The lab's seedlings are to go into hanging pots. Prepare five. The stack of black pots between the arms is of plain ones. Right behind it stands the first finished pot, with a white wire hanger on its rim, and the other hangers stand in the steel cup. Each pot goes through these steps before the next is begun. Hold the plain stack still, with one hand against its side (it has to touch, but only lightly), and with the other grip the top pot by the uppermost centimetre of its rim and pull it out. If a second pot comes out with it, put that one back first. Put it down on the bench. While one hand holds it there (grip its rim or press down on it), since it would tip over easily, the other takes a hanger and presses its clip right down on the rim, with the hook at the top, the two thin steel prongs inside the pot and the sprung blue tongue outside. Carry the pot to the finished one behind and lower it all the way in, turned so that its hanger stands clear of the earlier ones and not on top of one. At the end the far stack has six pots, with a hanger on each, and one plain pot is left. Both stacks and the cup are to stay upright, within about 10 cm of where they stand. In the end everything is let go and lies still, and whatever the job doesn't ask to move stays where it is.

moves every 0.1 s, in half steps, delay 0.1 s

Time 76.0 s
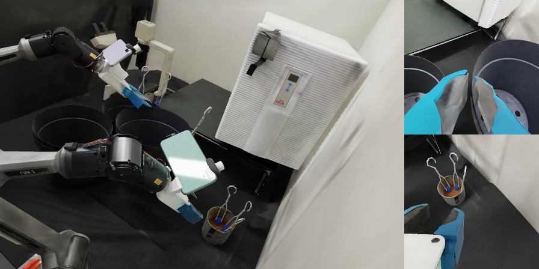C533 R536637369565568533544502410041 L489622455582553523539479410002

L459382532496478474499
L469396525497482475499
L463392531496480474499
L456390539497478472499
L446390551499474474499
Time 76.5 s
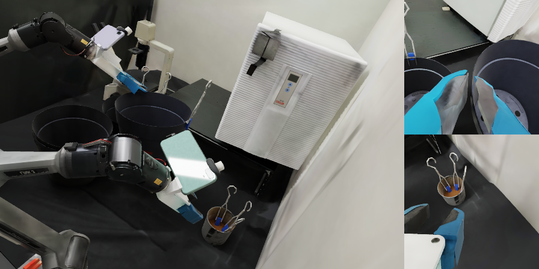C533 R536637369565568533544502410041 L482611460581549532549473417002

L440390558501472474499
L438398564506472478499
L436406568510472480499
L437416570513472483499
L437422570513472483499
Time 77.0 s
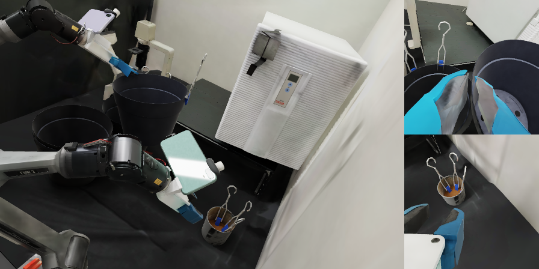C533 R536637369565568533544502410041 L472603471576546545561472426002

L437426570511474485499
L436428568512474486499
L436434568513474488499
L438436564513476488499
L457438546512482486499
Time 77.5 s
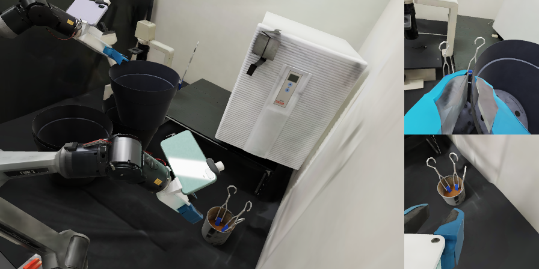C533 R536637369565568533544502410041 L459600485565544562575478438002

L459442539512486486499
L464448533512488489499
L467448533512490489499
L471444531513490488499
L481444521512494486499
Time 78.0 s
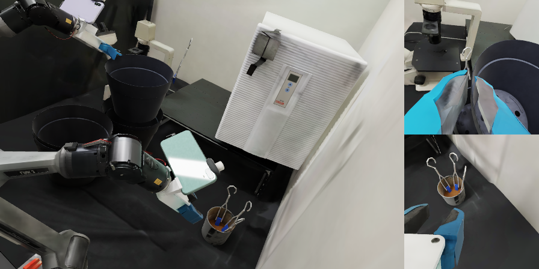C533 R536637369565568533544502410041 L452600493557544569581482444002

L486444518512494486499
L489442515512496486499
L486444515512496489499
L486446515512496489499
L486450515513496491499
